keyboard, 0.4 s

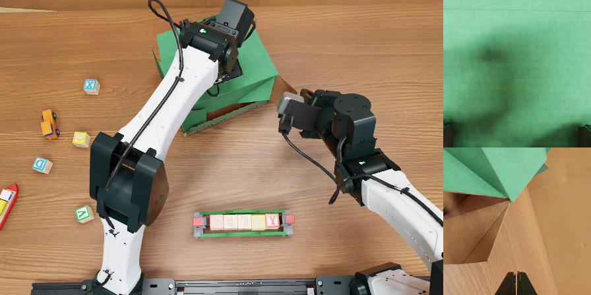R 168 706 364, -28 44 85, 30 -81 51, 0. L -40 721 424, -14 91 39, 92 -2 39, 77. Camera 882, -1 94 33, 100 1 0

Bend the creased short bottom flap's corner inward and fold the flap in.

R> a6 f14 w21
